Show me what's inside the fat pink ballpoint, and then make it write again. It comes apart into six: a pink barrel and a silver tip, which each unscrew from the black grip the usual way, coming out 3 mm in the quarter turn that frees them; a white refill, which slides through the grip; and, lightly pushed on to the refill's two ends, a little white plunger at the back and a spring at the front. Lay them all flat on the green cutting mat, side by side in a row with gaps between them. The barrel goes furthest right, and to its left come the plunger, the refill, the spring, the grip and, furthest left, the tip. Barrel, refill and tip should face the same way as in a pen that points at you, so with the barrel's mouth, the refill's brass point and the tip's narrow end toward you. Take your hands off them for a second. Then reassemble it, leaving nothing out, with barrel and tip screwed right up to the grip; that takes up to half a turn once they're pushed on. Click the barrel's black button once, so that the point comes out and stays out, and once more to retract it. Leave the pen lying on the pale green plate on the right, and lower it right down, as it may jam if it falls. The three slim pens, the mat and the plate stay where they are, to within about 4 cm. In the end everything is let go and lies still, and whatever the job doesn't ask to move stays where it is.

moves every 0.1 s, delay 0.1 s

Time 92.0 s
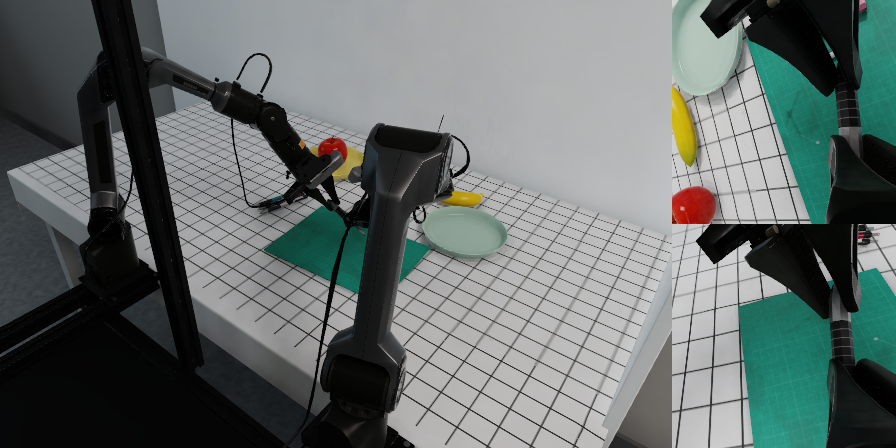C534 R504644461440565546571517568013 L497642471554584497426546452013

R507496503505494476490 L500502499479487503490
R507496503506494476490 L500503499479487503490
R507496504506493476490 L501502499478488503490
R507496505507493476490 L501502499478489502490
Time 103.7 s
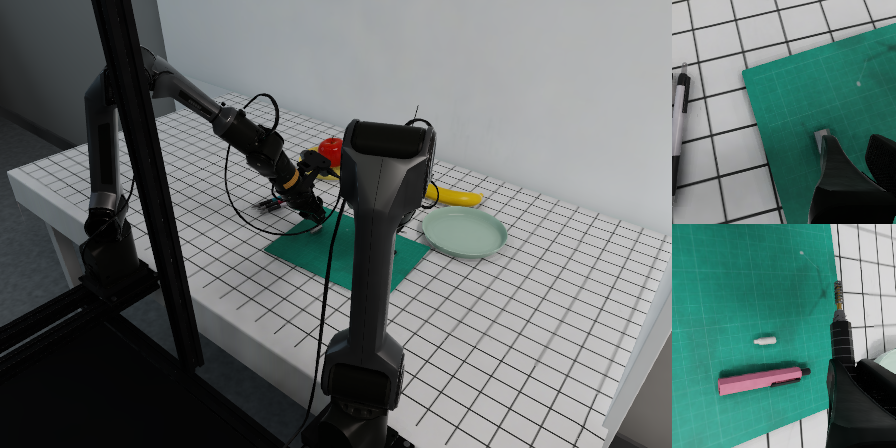C534 R524645458495582557563459566013 L488654480542584533559502419024

R486493500502495500490 L505488495501527499500
R483494499501494501490 L505488496500526498500
R487495499501496500490 L505489498500519498500
R483495498501495501490 L507485497501526497500
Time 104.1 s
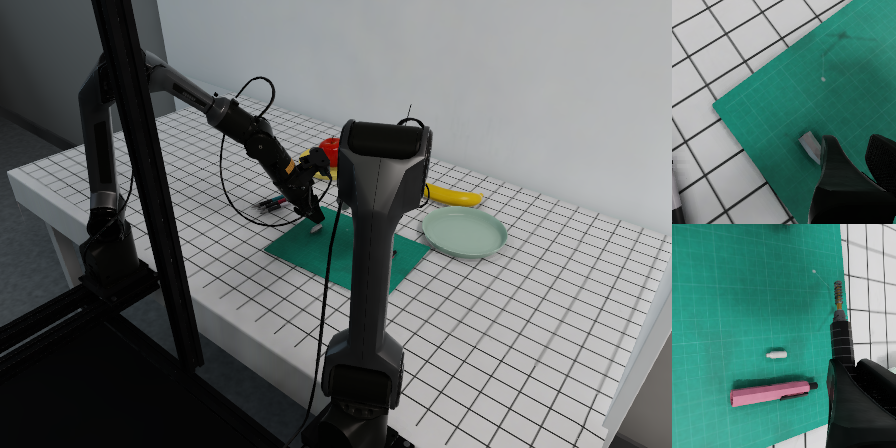C534 R518645458491582557559458569013 L489652477550586514525502403024

R480495499501494501490 L508482496500531497500
R478495500501493500490 L508480494501537498500
R479495502501495500490 L508480491500540498500
R481495504501496501490 L507483490500540499500
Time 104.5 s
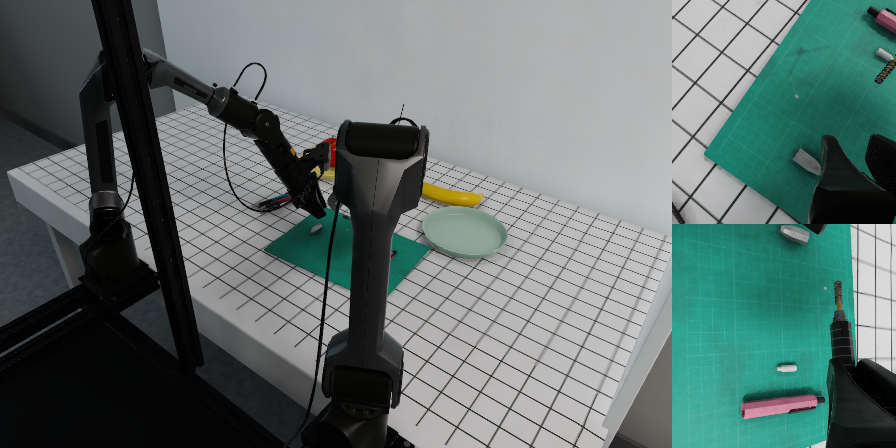C534 R513645458488582556555458573013 L491648475553585496489502401024

R485496506 L505487490499539500500
R488496509 L505488490499537500500
R493496508 L505493491499530500500
R497496506 L505496491499524500500
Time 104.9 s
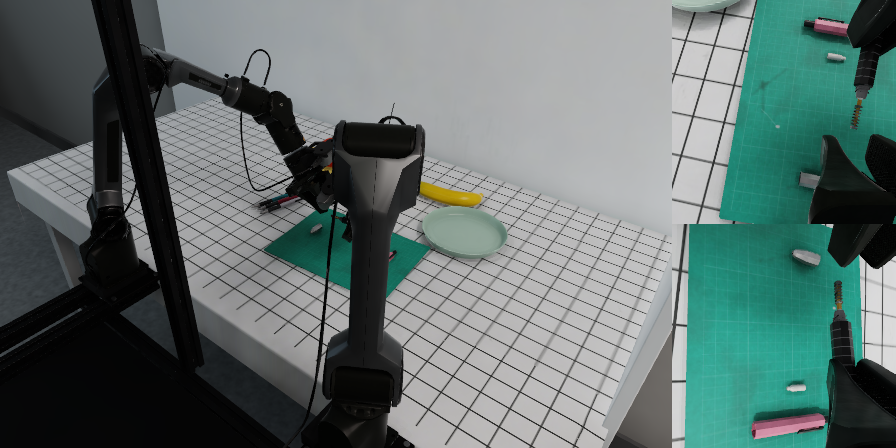C534 R508645459486582556553459574013 L494644473547585475449503414024

R500496505 L506503492498515500500
R500496505 L507507492498508500500
R501496504 L505505495498503499500
R501496504 L504500496
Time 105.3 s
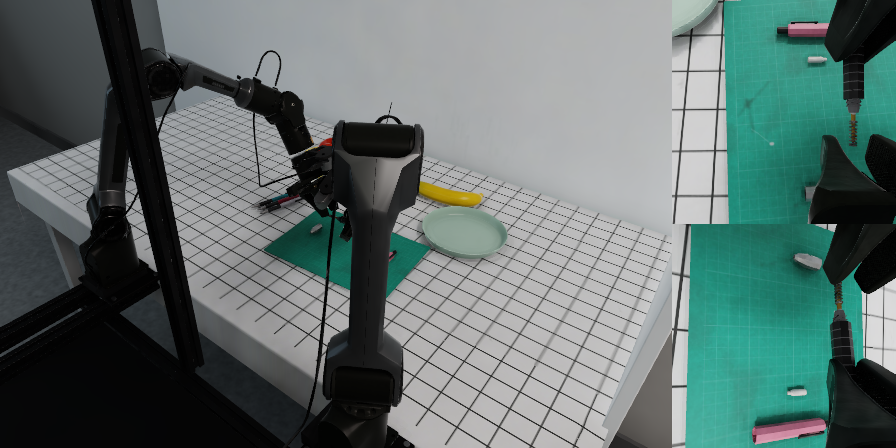C534 R507645460485582556553459574013 L495646471541585468436502423024

R501496504 L504496497
R500498502 L503496497
L502497497
L502497497
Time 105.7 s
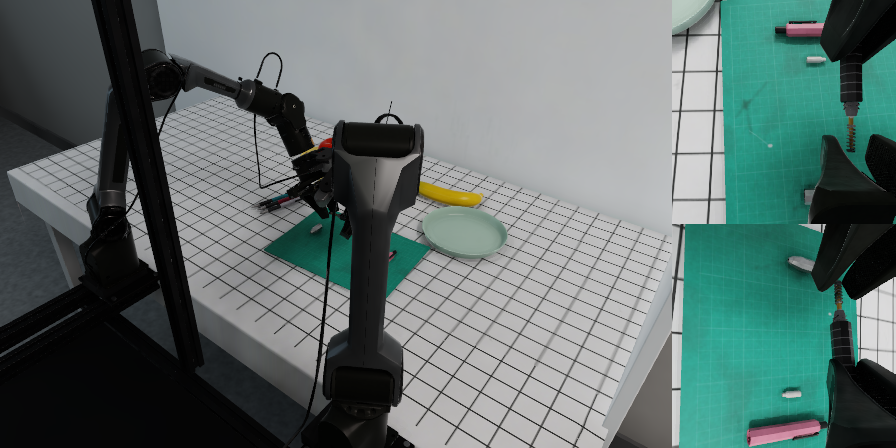C534 R507644461486581557553458574013 L495647471541585467435501424024

L502497498
L501498499
hold
hold
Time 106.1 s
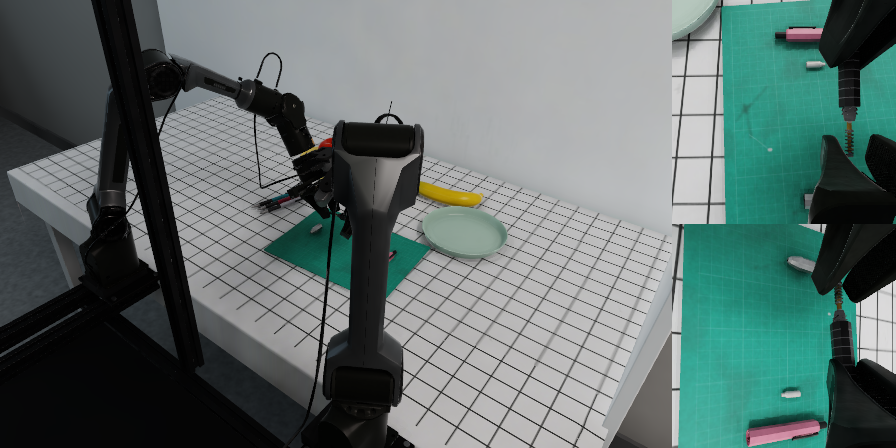C534 R507644461486581557553458574013 L496646470542584466436501424024

hold
L501498501
L501497501
L501497501
L501497501
L500498501
hold
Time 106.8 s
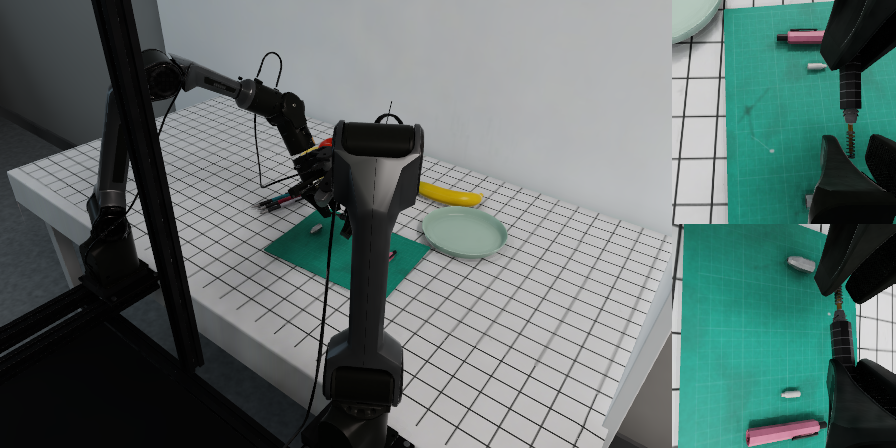C534 R507644461486581557553458574013 L496646470542584466436502424024

hold
L499499500500500501495
L499499500500500501495
L499499500500500501492
L499500500500500501492
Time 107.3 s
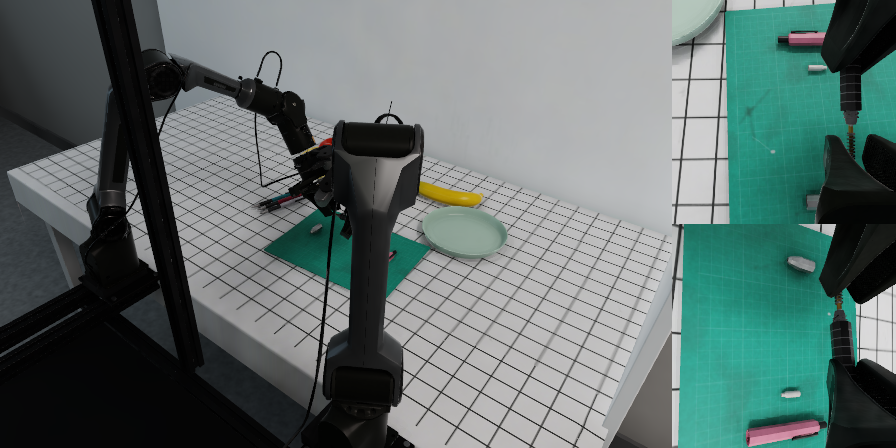C534 R507644461486581557553458574013 L497645471542584466436501424019

L499501500500500501493
L499501500500500500494
L500500500500500500495
L500500500500500500495
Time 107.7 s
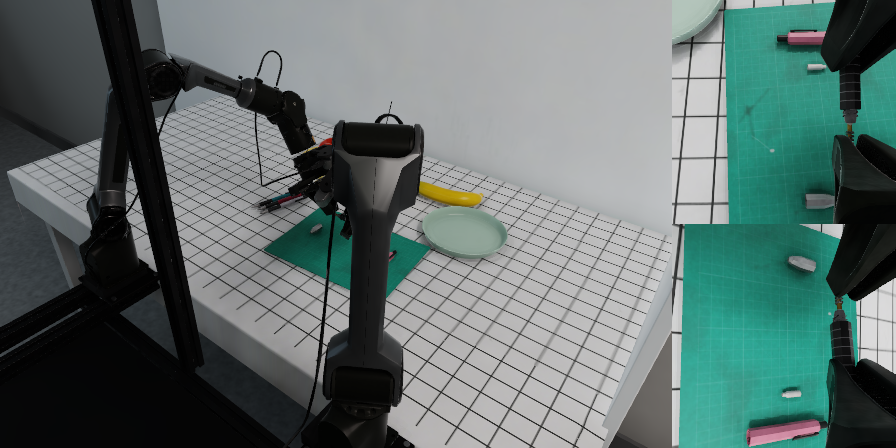C534 R507644461486581557553458574013 L496645471542584466436501424007

L500500500500500500495
hold
hold
hold
L500500500500500500506
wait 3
L496501504
L491502508
R501500500 L487503511
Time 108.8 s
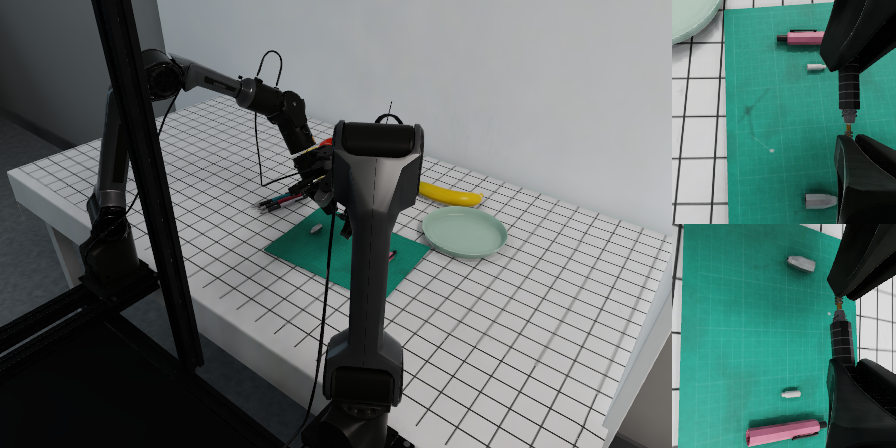C534 R507644461486581557553457574013 L496645471542584466435501424005

R502500499 L484504512
R508499496499501500490 L486504511500497500500
R514499494499503500490 L488504509499494500500
R530499491499507500490 L494504506499484501500
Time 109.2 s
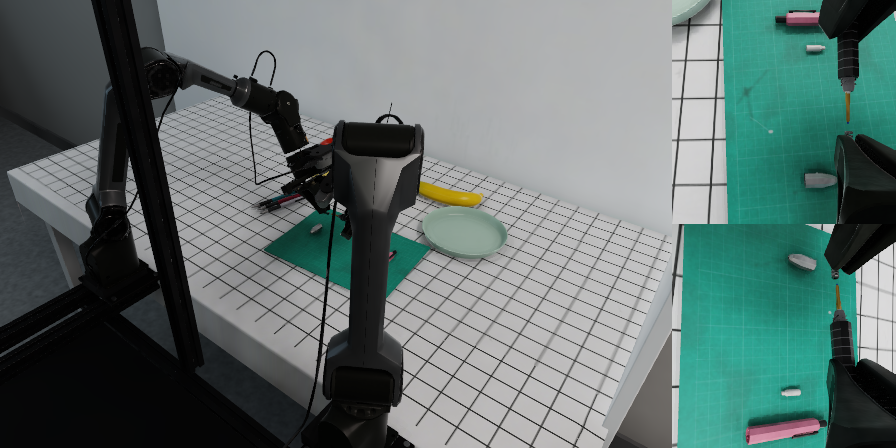C534 R508644460486581557553458574013 L492647474541585466436500423005

R542498488500510500490 L500504504499475501500
R559497488500515500490 L507506502499462502500
R569496488501520501490 L511507497499455503500
R576496488501523501490 L514508495499450504500
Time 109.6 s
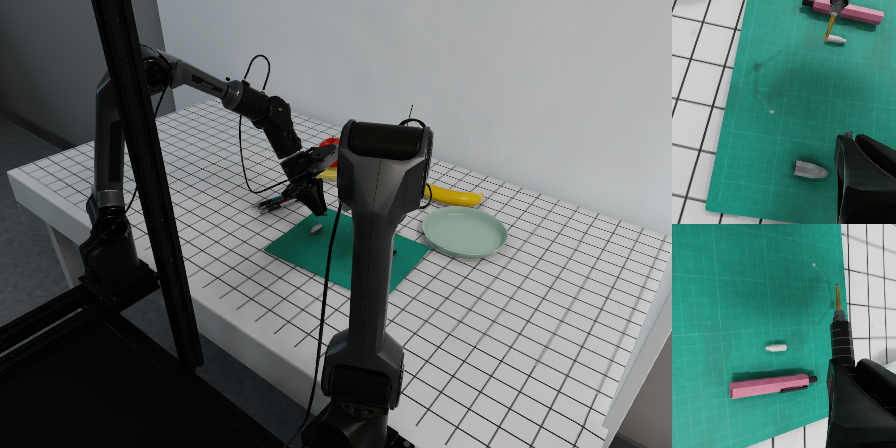C534 R523645457494582557560457567013 L491649474546586477460497408005

R579497488501524501490 L513508496499451504500
R553497494501517501490 L510505499500463501500
R528497498501509501490 L509504500500465501500
R509497501501503501490 L508502500501474500500
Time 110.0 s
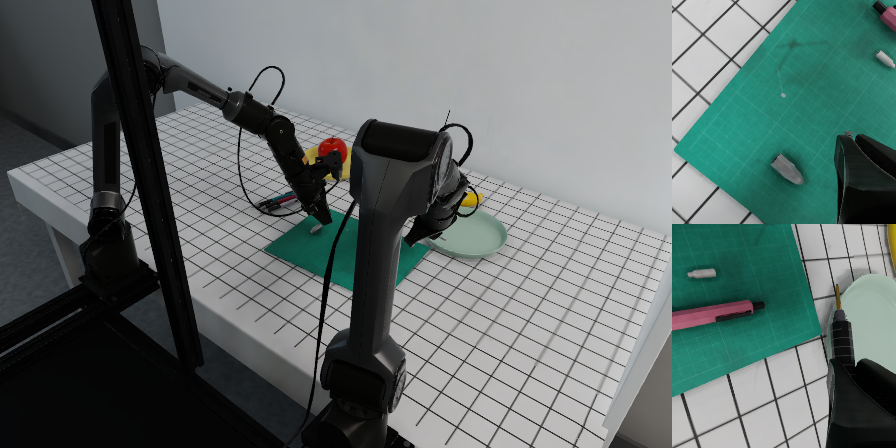C534 R544645452507582557574458552013 L494652472545589500508496400005

R503497503 L511504498500466501500
R502497503 L514506497500460501500
R502497503 L514509494499453503500
R502498502 L510514495500458503500
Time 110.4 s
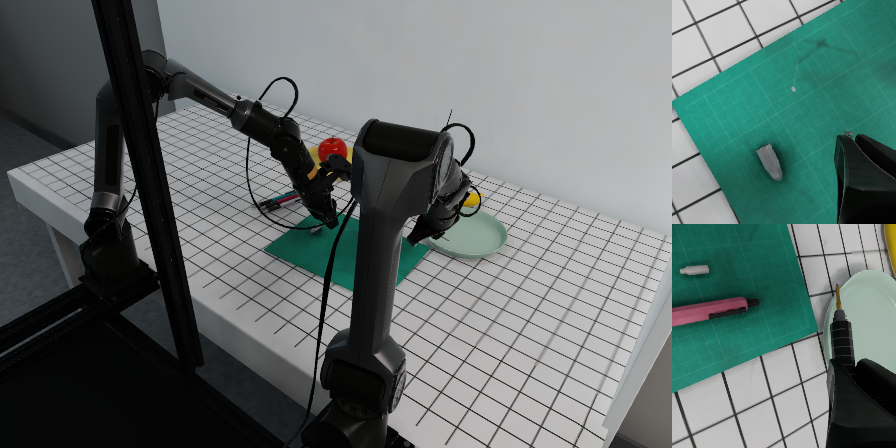C534 R545644453507582557575457551013 L497653470539590518545498411005

L507518497500464503500
L504521499500477502500
L503522500500486501500
L502519501500494500500
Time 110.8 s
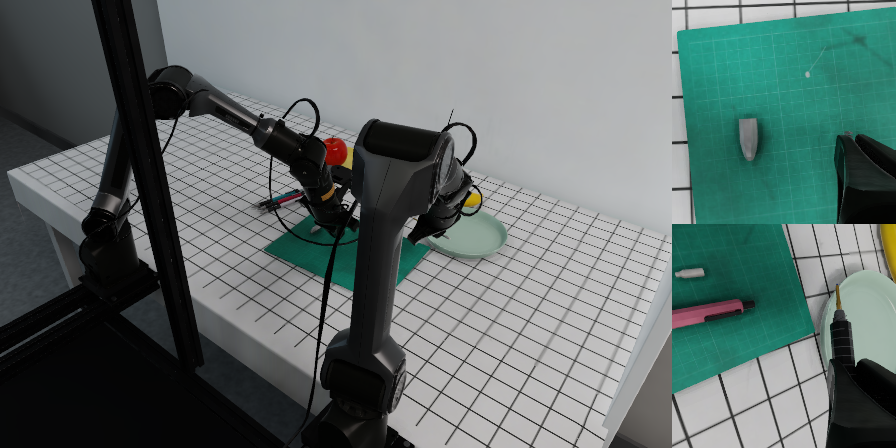C534 R546644453507581558575458550013 L499658469527592530574500433005

L502516501
L503510500
L503506499
L502504499
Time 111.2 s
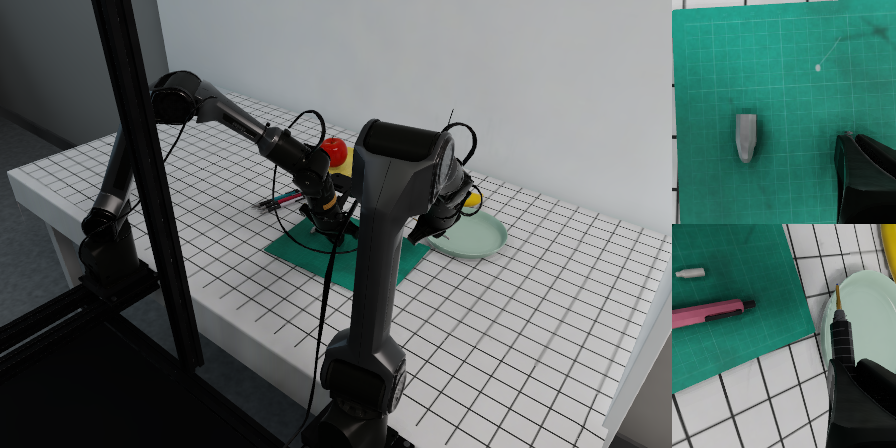C534 R546644453507581558575458550013 L499663469524592532578501437005

L501503499
L501503499
L501503499
L501502499
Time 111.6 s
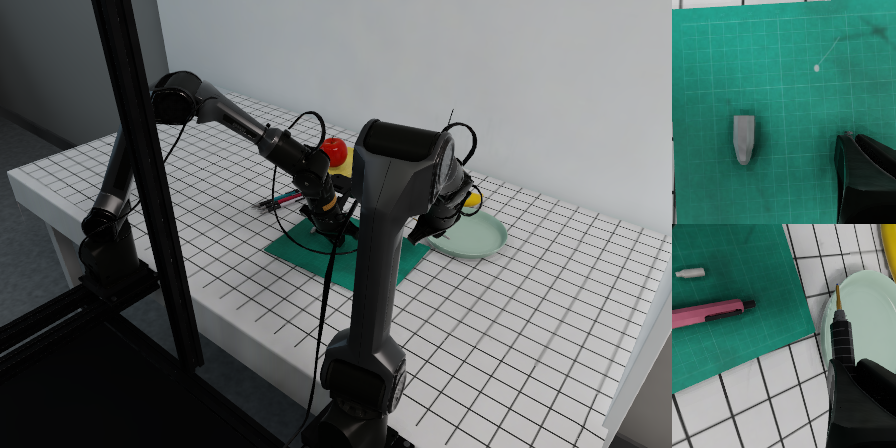C534 R546644453507581558575458550013 L499664469525591532578500437005

hold
hold
hold
hold
L500501499500500501514
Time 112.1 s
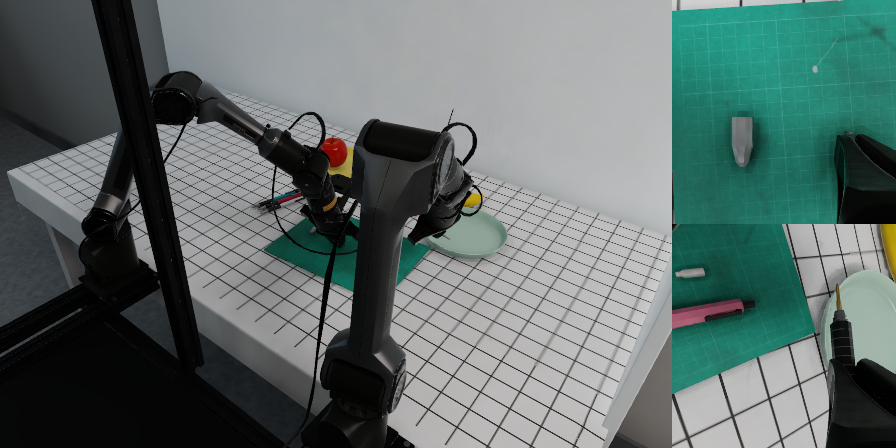C534 R546644453507581558575458550013 L499664469526591532577500437005

L499501499500500501514
L500501500500500500508
hold
hold
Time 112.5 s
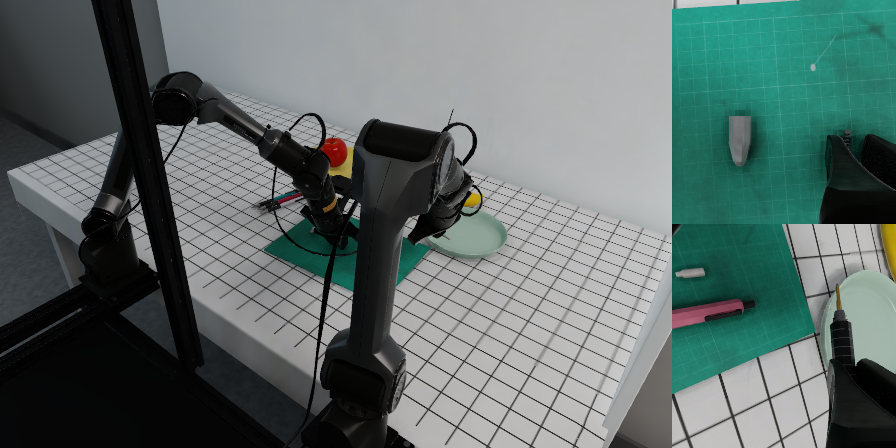C534 R546644453507581558575458550013 L500664469526591532577500436018

hold
R493500500500499500490 L499489501500501500500
R486500501500497500490 L499478501500502500500
R481500502500495500490 L498471502501509499500
R478500502500493500490 L498467503501515498500
R474499501500493499490 L497470505501524497500
R471498501500492499490 L494477506501530497500
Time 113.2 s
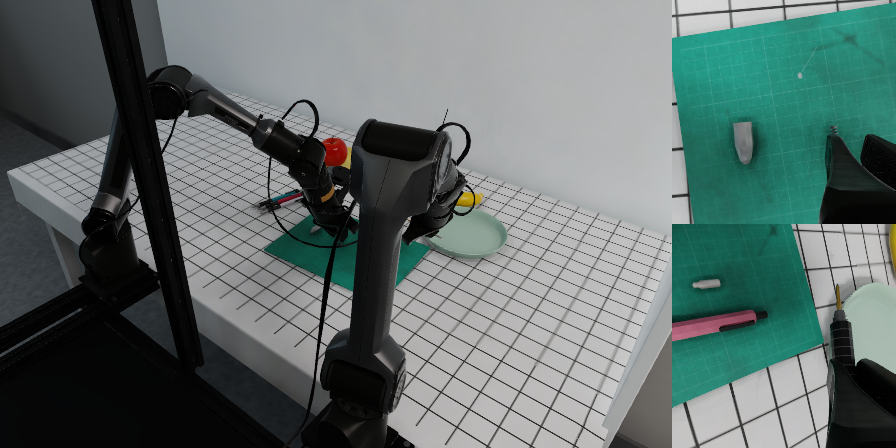C534 R541645454504582558573458554013 L499657468530591529568501427018

R464498502500490500490 L496480505501535495500
R460497503500488500490 L497481504501538494500
R453497503500486499490 L498480503501540493500
R447497503500485500490 L499480503502541493500
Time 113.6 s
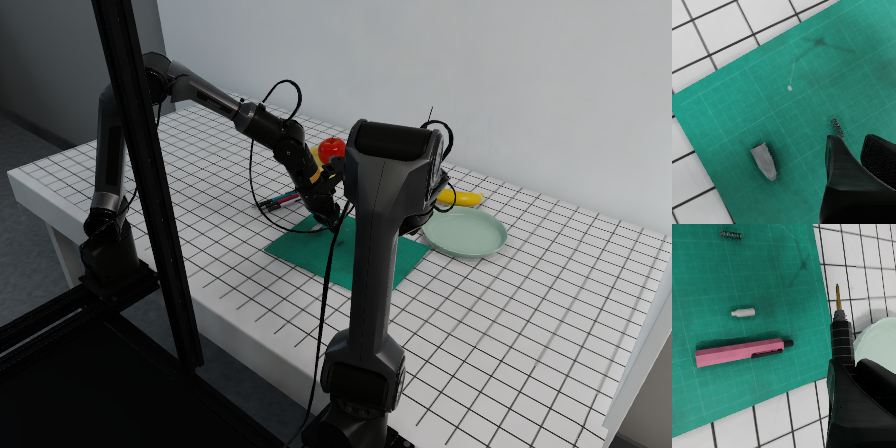C534 R532644456499582558568458561013 L497654469538591516541499409018

R449498503500486500490 L499480503502541493500
R454499503500487500490 L498479503502541493500
R463499504500490500490 L496480503501541493500
R470499505500493499490 L496479502501541494500
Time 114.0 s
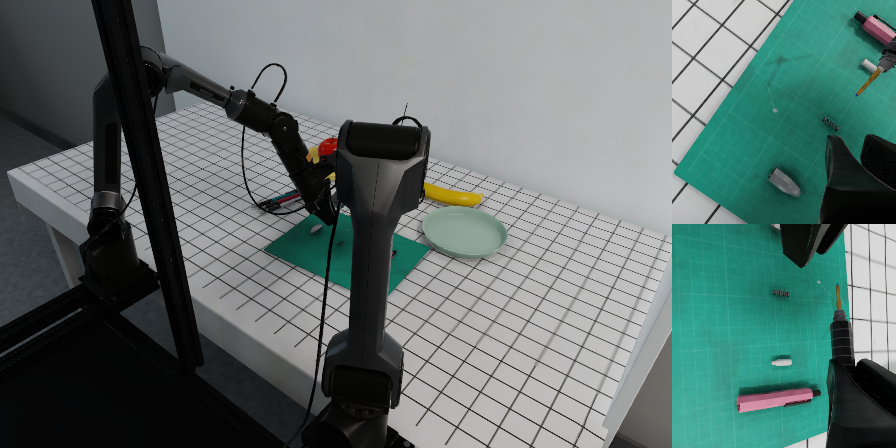C534 R514644458489582557556458571013 L496650470546588493490497401018

R479500507500496500490 L497479501501539493500
R485501508 L497483500500537494500
R491501505 L498490498500530496500
R495500503 L500494496500525497500
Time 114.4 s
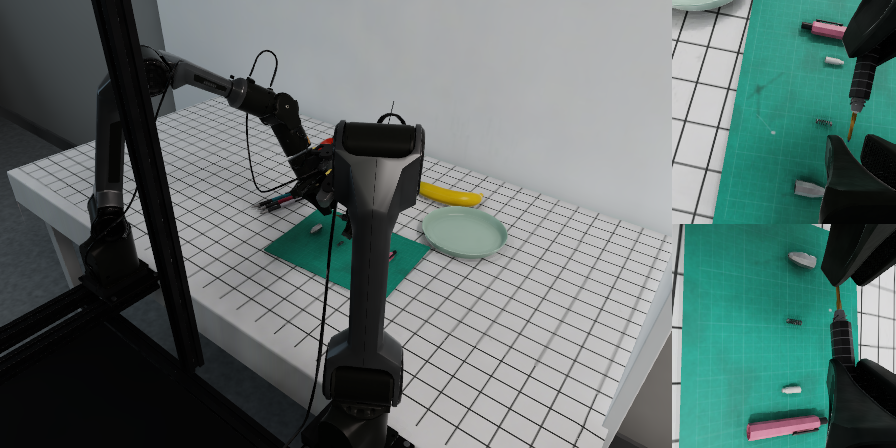C534 R508644460486582556553459574013 L495645472545586475450501413018

R498500501 L503500495499515498500
L506505494499509498500
L505502496498504498500
L504498497498502498500
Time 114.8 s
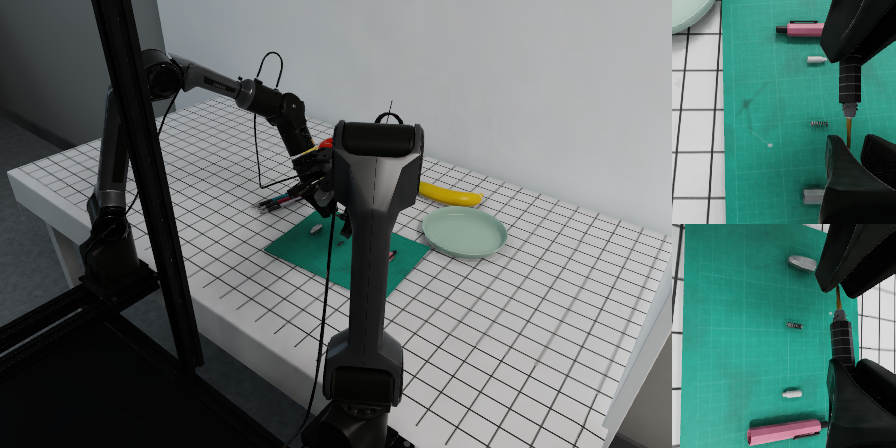C534 R507644461486582556553459574013 L495647471540586467436501423018

L504494498
L504493499
L503493499
L502494499
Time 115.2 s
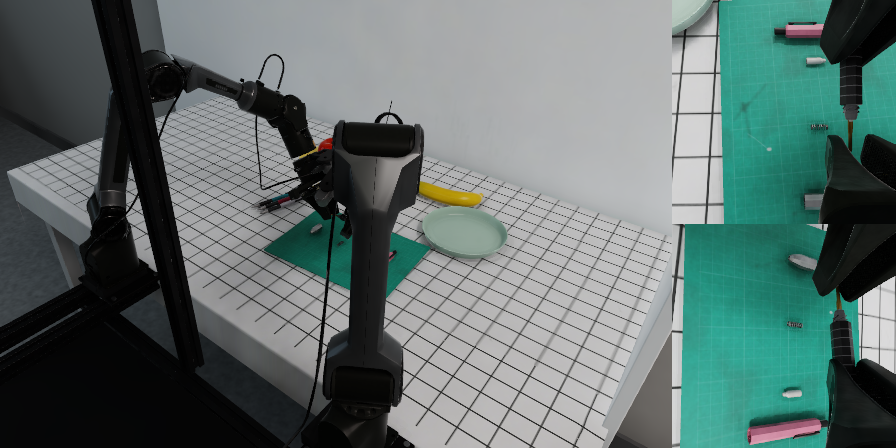C534 R507644461486582556553459574013 L496647470541585466435501424018

L500496499
L500497500
hold
hold
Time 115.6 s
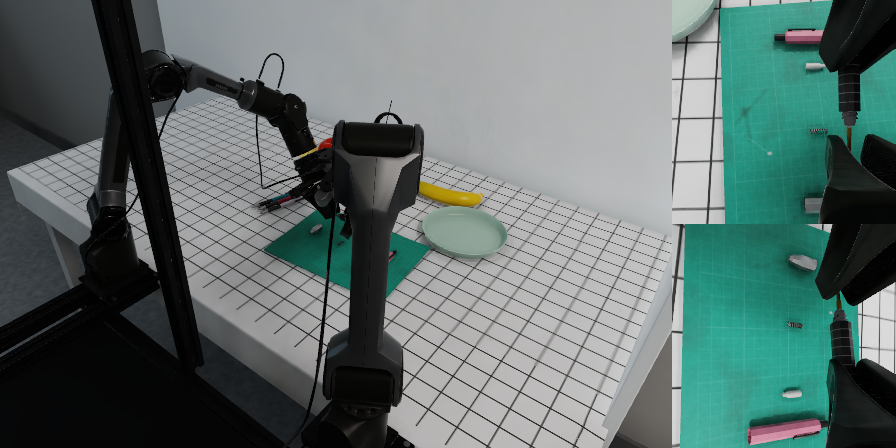C534 R507644461486582556553459574013 L497647470541584465435500424018

hold
L500499500501500500482
L500499500501500500482
L500500500500499500495
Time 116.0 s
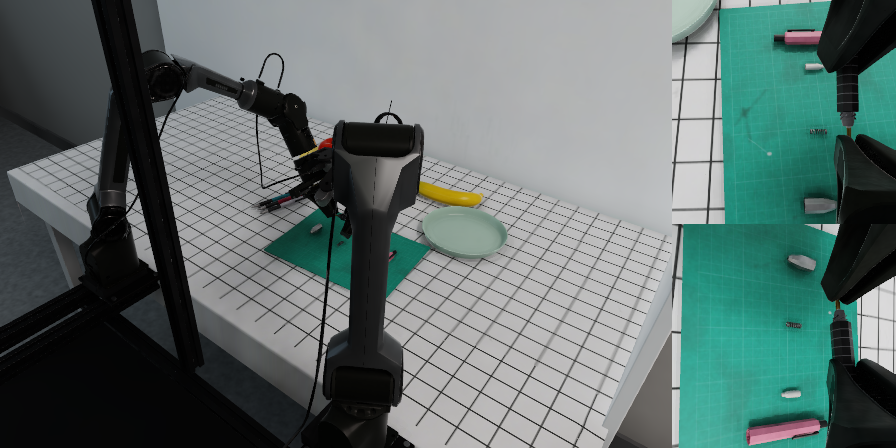C534 R507644461486582556553458574013 L497647470541584465435500424003

hold
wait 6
R504500497 L495501503
R508499493 L491502507
R511499490 L488503510
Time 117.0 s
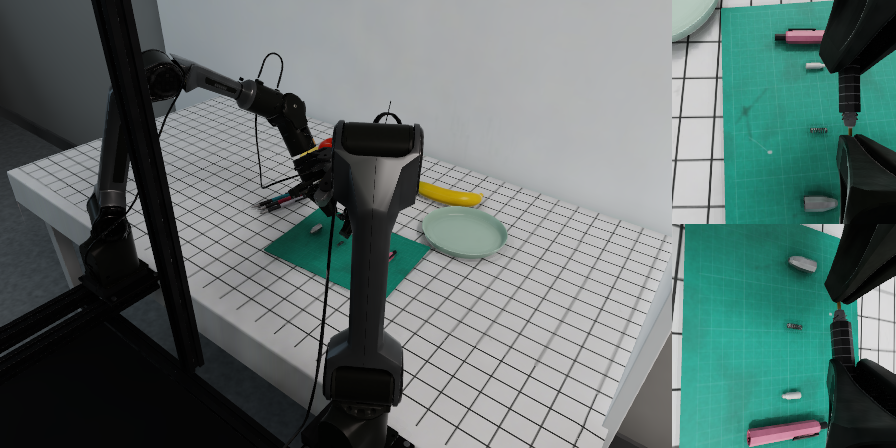C534 R507644461486582556552458574013 L496646470541584466436501424002

R514498488 L487504511
R514498487 L486504511
R514498486 L486504510
R512498487 L486503509
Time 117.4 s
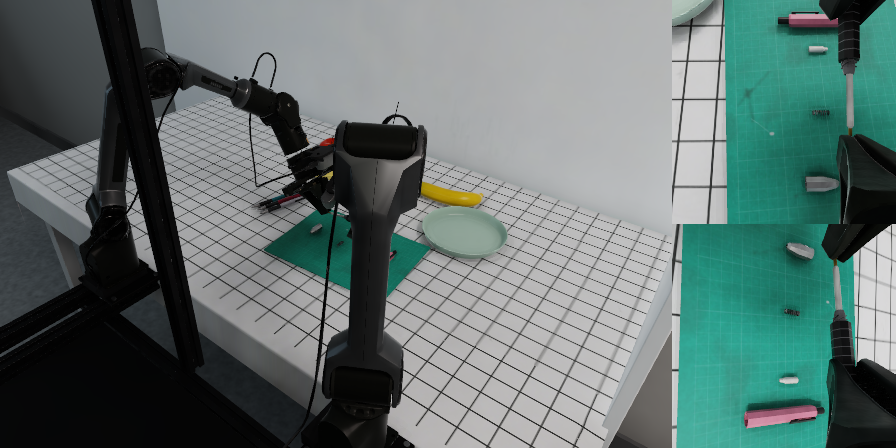C534 R510643459486581557552457574013 L493647473542584466436501423001

R510498488 L488503507
R508499489 L489503506
R504499491 L492502502
R503499491 L492502502
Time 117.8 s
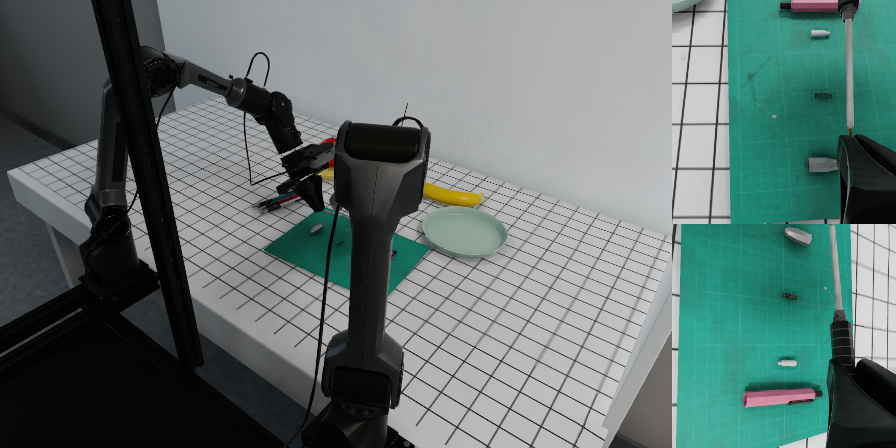C534 R514643456487581557552457574013 L490648477542584467436502423001

R503499491 L492502502
R504499490 L491502503
R504499491 L491502503
R502499492 L493502501
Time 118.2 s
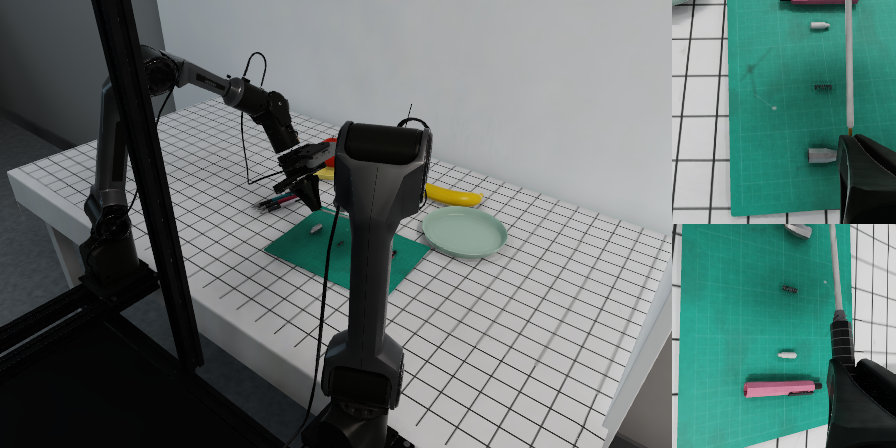C534 R516642455487581557552457573013 L488648478542584467436502423001

R500499494 L496502499
R498499495 L497502499
R497499496 L497501499
R497499496 L497502499
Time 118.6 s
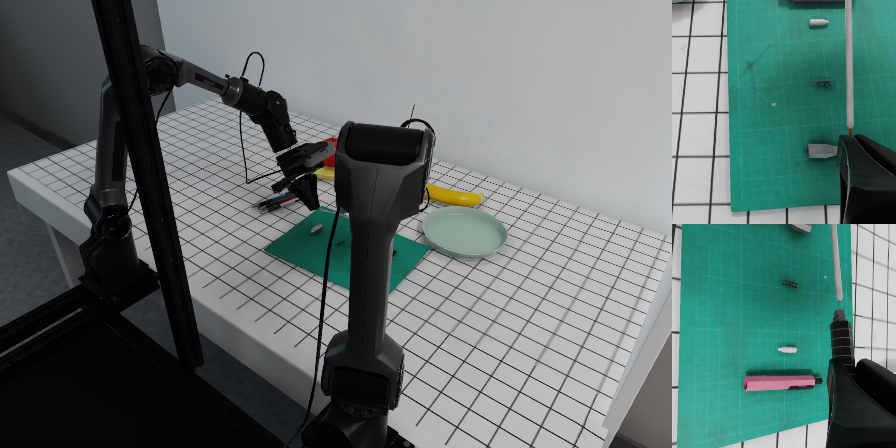C534 R517643454487581557552457574013 L487648479542584467436502423001

R497499496 L498502499
R498499496 L498501499
R499499497 L499502499
hold
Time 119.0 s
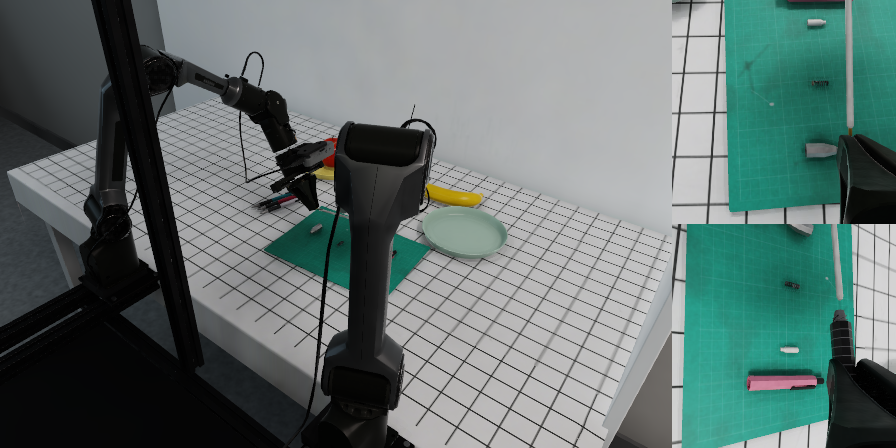C534 R517642453486581557553458574013 L486648479542584466435501424001

hold
hold
hold
R500501500500505501490 L483503508501493502499
R500502500500509502490 L467505516501486503499
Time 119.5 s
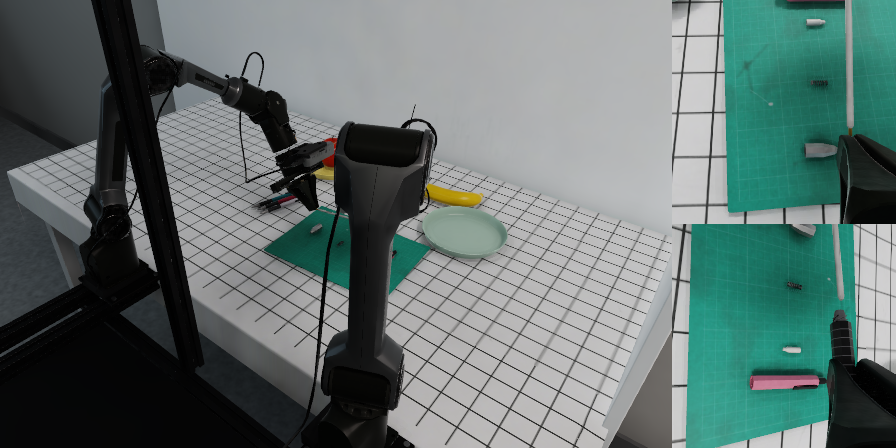C534 R516642453486581556553458574013 L486648478542584466435501424001

R494504505502519506490 L458504519501475503499
R489505511503527508490 L459502520503466503499
R488506513503529508490 L461499516503459504499
R489505515504527508490 L476498512503470503499
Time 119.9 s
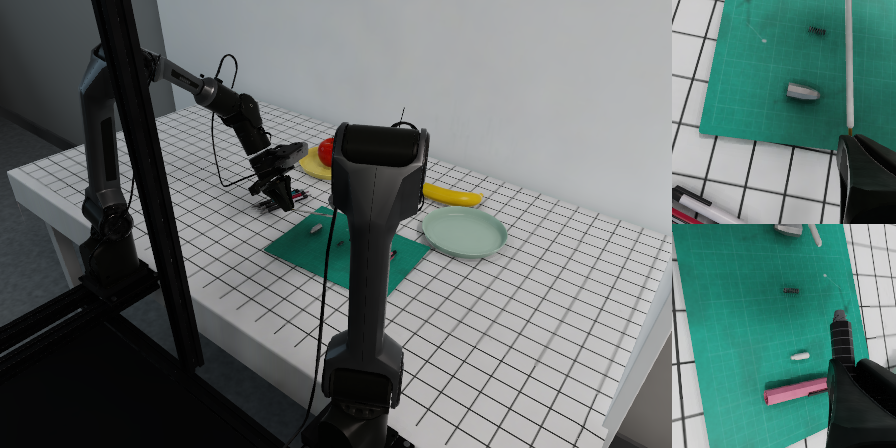C534 R514644453490581558567463564013 L473651482543586473453496412001

R492504513504519505490 L489497510503484501499
R490506511503516505490 L483498510504480502499
R488506512503516505490 L486498509504483501499
R489505512503515505490 L491498508503487501499
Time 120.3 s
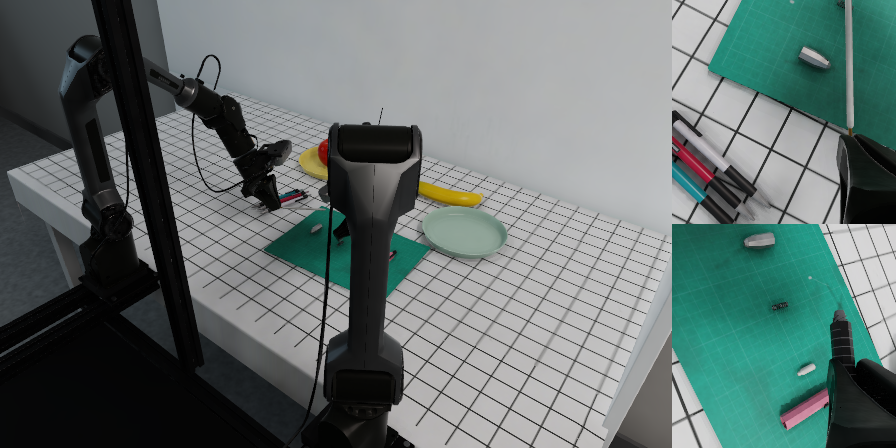C534 R512645455501580560583466544013 L466651483545588485478495403001

R486505515503519507490 L484498509504481502499
R485504516504519507490 L486497508504484501499
R479507520505530511490 L476498510504473503499
R474510523505539514490 L469498510504467504499
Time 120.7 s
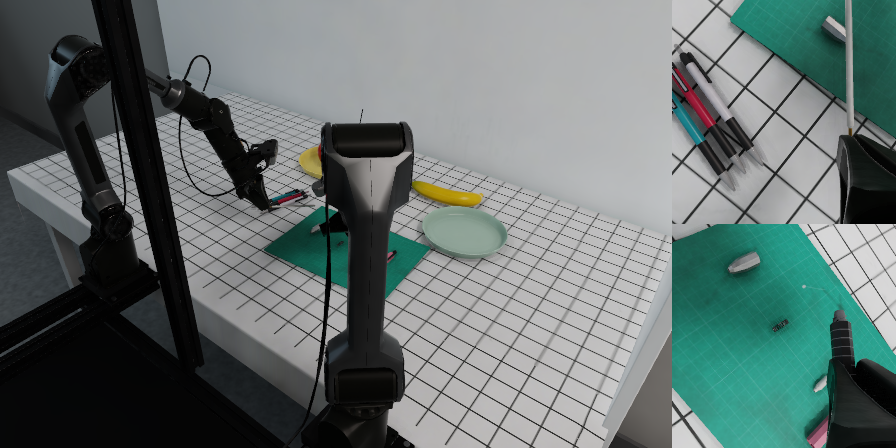C534 R508647458510579560593471524013 L460651484544590495499495400001

R471512525505546516490 L462498510503458505499
R471513524505547516490 L474497509504471503499
R473515521505546515490 L490496508504485500499
R476519517504540513490 L502495506504496498499
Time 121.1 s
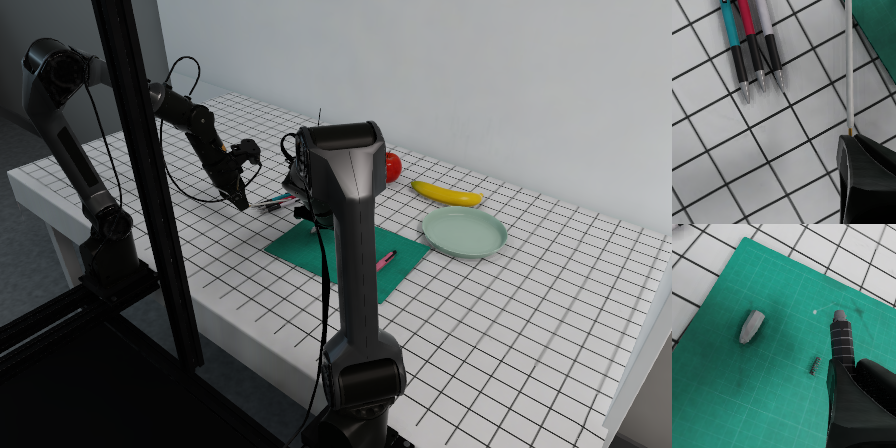C534 R498651467527579556595487472013 L447652486534593512538498408001

R480521513503533511490 L505495505504499497499
R486523508502522508490 L505495505504500497499
R491523505501514505490 L505495505504501497499
R495521503501507502490 L504496504503501498499
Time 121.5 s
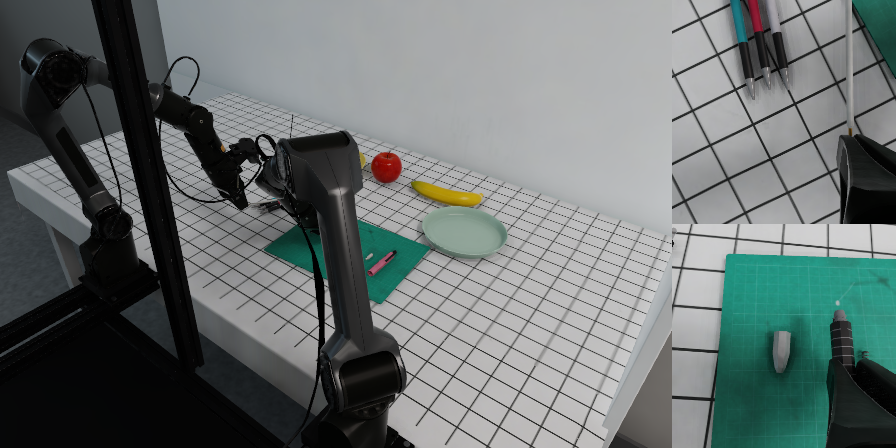C534 R491658471536581547581498441013 L447651486535593514541499409001

R497518503501503500490 L503497502
R497510503 L501499501
R498505504
R497502505
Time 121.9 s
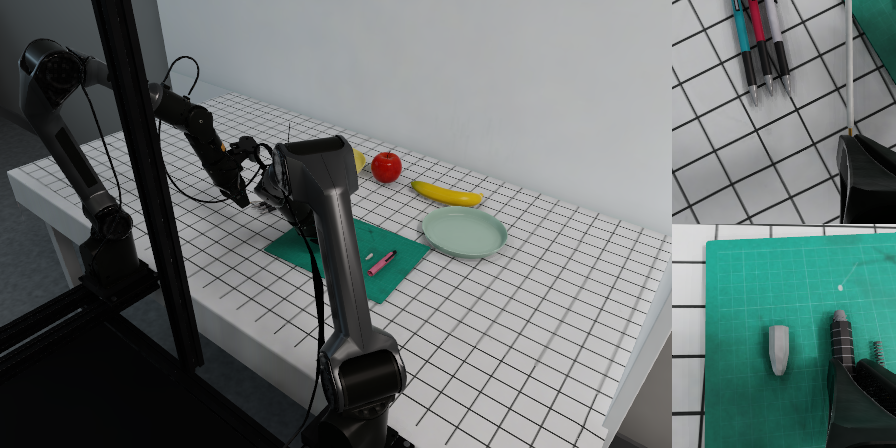C534 R492663470538581544577499436013 L448651487536592516540500408001

R497502504
R497502504
R497502504
R496501504
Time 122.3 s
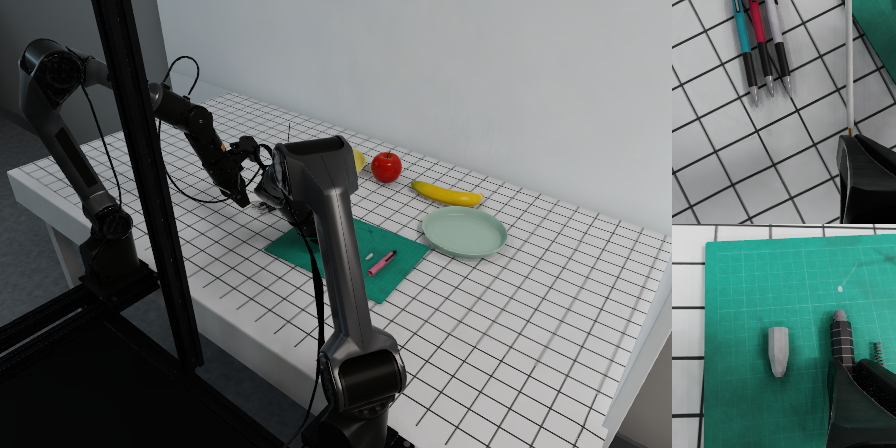C534 R492663470538581545577499436013 L448651487536592516540500408001

R497500503
R497500502
R498500501
hold
